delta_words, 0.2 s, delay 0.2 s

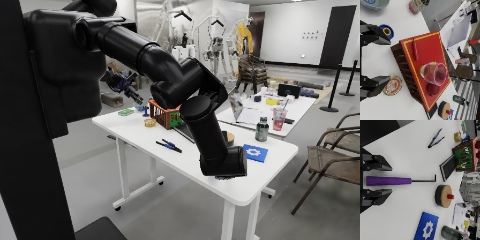R 149 518 768, 1 65 76, 100 0 -1, 43. L -257 408 1401, 71 70 8, 10 0 -99, 70. Camera 542, 0 36 93, 100 0 0

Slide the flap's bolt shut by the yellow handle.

R tipaway 0 open 1 L left 13 down 25 away 46 ccw 5 tipright 2 open 1
